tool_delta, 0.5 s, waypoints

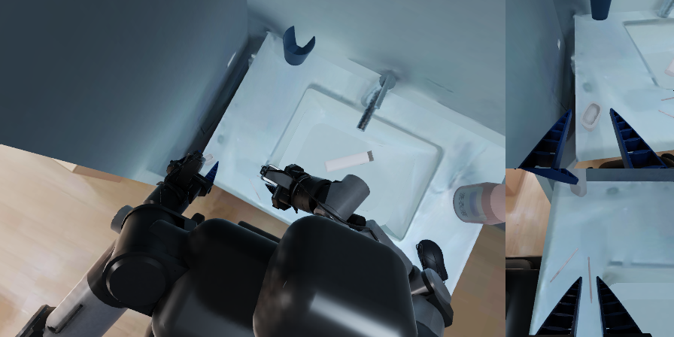R 52 1040 85, -52 82 24, 42 1 91, 21. L -125 1007 142, 43 58 69, 85 0 -53, 54. Camera 1173, 0 99 12, 100 0 0

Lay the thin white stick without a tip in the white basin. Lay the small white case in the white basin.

R499500507500500500500 L491500516500500500501
